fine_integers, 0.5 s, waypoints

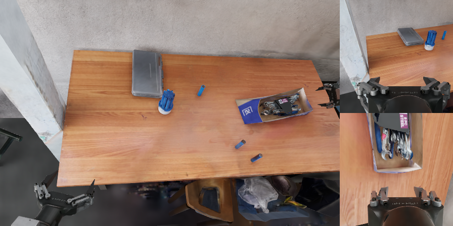R 635 -657 74, 42 -10 -90, 91 12 41, 61. L 308 335 180, 79 -23 -57, -28 -96 0, 102. Camera 150 196 859, 45 -18 -87, -8 -98 16
63519,-65720,7402,18315,20285,2915,6090,30776,33545,17968,26447,-3784,13918,10180

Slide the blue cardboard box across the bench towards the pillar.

63740,-63767,3224,18280,20275,2947,6034,30776,33545,17968,26447,-3784,13918,10180
